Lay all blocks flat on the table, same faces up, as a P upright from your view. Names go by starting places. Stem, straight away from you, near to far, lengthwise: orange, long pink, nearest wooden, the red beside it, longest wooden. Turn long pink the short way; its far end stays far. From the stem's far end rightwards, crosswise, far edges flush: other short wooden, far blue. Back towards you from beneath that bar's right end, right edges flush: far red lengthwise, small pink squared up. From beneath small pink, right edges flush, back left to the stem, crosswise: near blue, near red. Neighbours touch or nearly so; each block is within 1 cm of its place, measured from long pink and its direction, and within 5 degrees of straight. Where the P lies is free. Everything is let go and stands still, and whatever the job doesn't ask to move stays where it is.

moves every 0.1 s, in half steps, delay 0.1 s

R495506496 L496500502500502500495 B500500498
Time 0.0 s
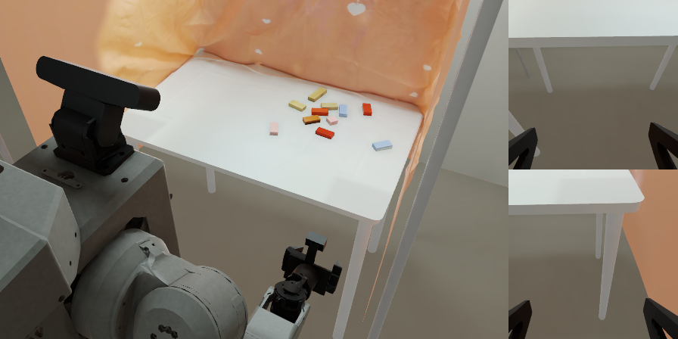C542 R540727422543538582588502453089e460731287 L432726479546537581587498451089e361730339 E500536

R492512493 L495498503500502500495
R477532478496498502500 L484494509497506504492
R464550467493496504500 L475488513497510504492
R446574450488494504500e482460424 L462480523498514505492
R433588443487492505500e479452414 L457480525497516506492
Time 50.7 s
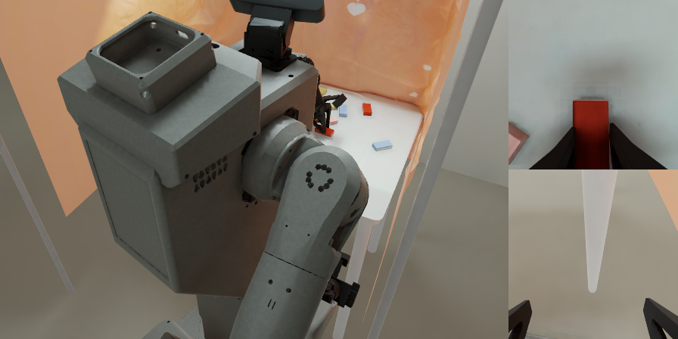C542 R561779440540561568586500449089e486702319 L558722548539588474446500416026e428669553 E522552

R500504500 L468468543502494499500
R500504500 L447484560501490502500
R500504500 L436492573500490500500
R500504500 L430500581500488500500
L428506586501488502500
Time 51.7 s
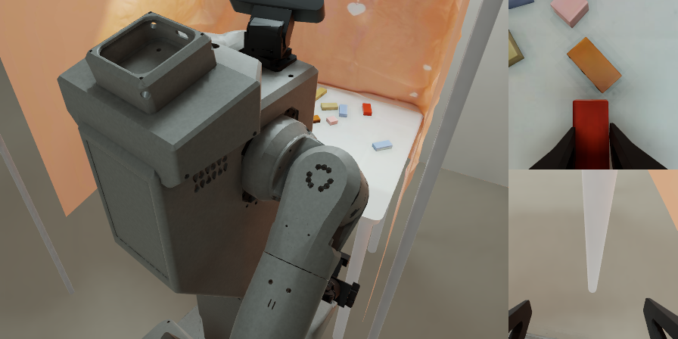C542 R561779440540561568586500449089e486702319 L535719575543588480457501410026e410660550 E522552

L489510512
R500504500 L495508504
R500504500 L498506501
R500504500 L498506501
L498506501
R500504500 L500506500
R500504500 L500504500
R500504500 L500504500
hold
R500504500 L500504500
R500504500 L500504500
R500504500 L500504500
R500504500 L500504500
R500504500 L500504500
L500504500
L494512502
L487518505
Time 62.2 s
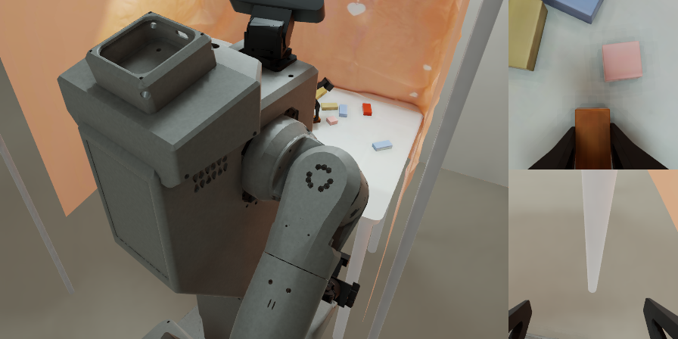C542 R561779440540561568586500449089e486702319 L552726568545588513528500404027e421656555 E522552

R500504500 L497454499501510497500
R500504500 L487458498502522495500
R500504500 L480466496503532490500
R500504500 L467480490502548487500
L456494488502558487500
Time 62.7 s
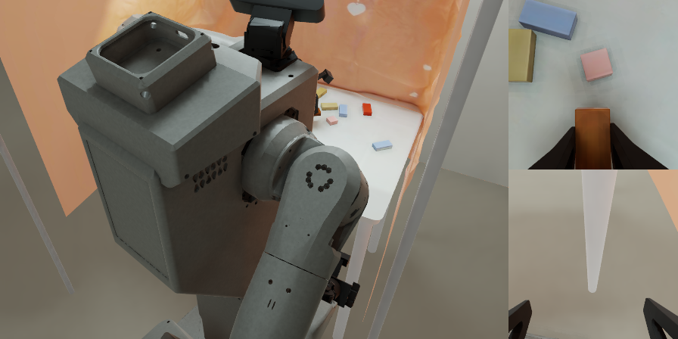C542 R561779440540561568586500449089e486702319 L550717565551586503508499400027e416651555 E522552

L450498483499572485500
R500504500 L447494480499580485500
R499504498 L442494484499588485500e470510487
R500504500 L436496480499592490500e484522491
R500504500 L430510475498594494500e501528496
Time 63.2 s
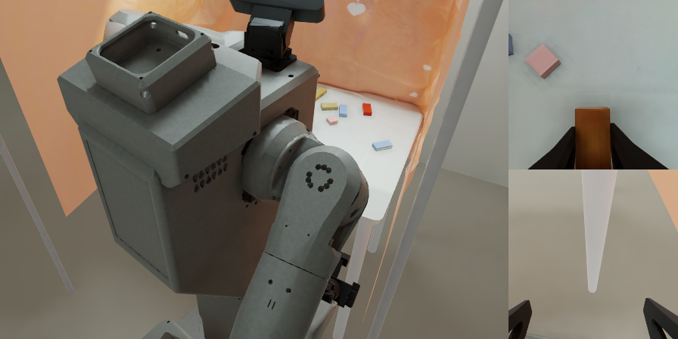C542 R561779440540561568586500449089e486702319 L542714559554579473455500411027e409648553 E522552

R500504500 L426524468498594501500
R500504500 L433520472501590504500
R500504500 L456506477505580502500
L469494479508574499500e537522509
R500504500 L464496476510576499500e532522508
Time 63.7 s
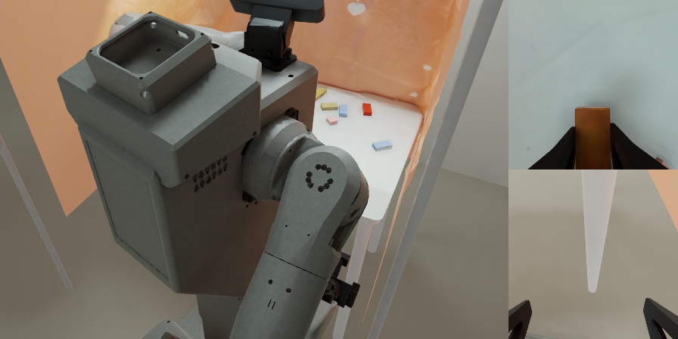C542 R561779440540561568586500449089e486702319 L526715553517581443404500472027e413650554 E522552

R500504500 L457512473511574501500
R500504500 L452524470512570504500
R500504500 L466514476512560498500
L474512479511552496500
R500504500 L481510488508536497500
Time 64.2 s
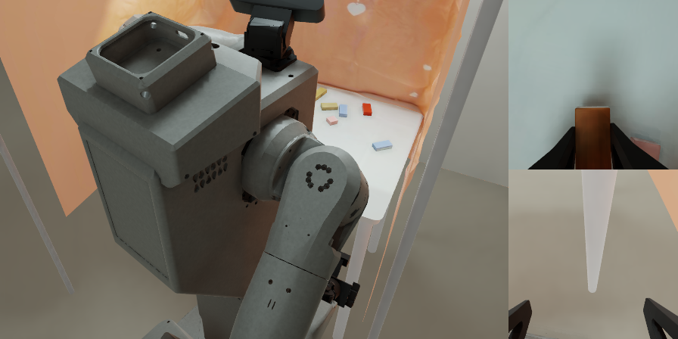C542 R561779440540561568586500449089e486702319 L516718547486586452404500528027e418652555 E522552

R500504500 L485510493506526498500
R500504500 L492512494504516499500
R500504500 L492510496502510499500
R500504500 L497506497
R500504500 L497506499e501494502
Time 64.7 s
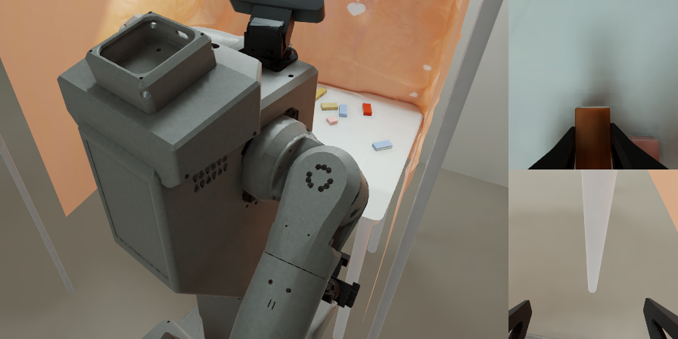C542 R561779440540561568586500449089e486702319 L514719546481588456409501540027e419652555 E522552

R500504500 L497504499e501494502
hold
R500504500 L505496502
R500504500 L500504500
R500504500 L497508499
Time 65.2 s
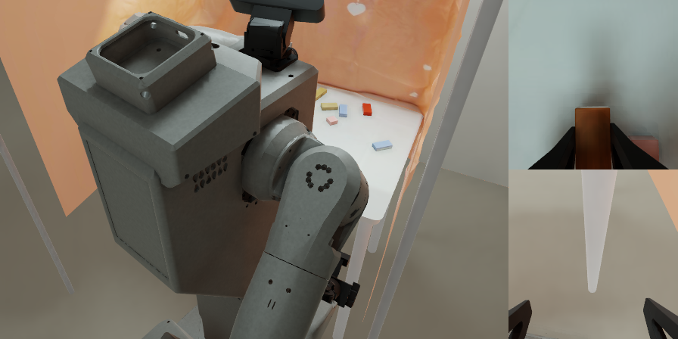C542 R561779440540561568586500449089e486702319 L514719546481588457409500541027e419651556 E522552

R500504500 L497506499
R500504500
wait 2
L500504500
R500504500 L500504500
R500504500 L489506499
R500504500 L478506499
L458508493
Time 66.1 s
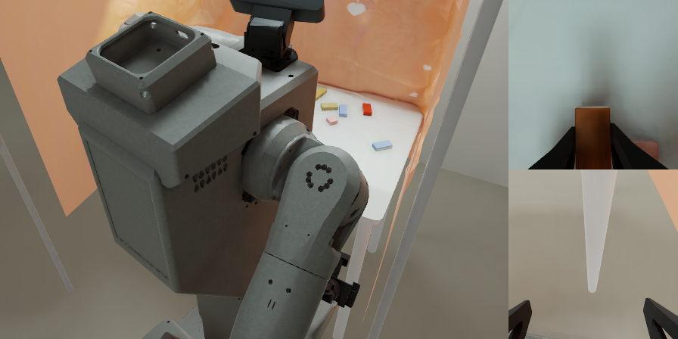C542 R561779440540561568586500449089e486702319 L513719545480588457409500542027e417651555 E522552

L440512493
R500504500 L437518494
R500504500 L442522497500500500500
L465528503
L484530508
